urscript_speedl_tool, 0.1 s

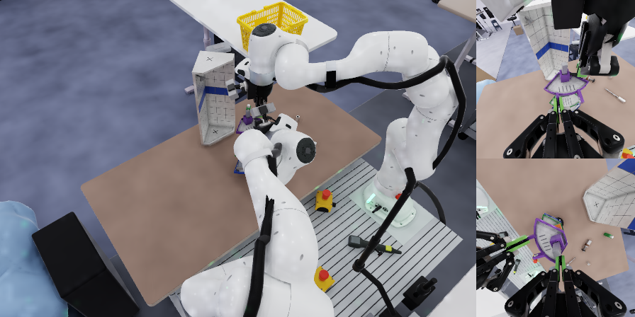R 76 867 911, -2 100 4, -24 -5 97, 8. L 45 887 817, -38 60 70, 88 0 48, 7. Camera 1171, 0 78 63, 100 0 0

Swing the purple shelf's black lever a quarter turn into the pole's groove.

speedl(in_tool([0.006, -0.023, 0.001, 0.01, 0.02, 0.69]), a=5) # right
rq_move(231) # right
speedl(in_tool([0.000, 0.000, 0.000, 0.00, 0.00, 0.00]), a=5) # left
rq_move(255) # left
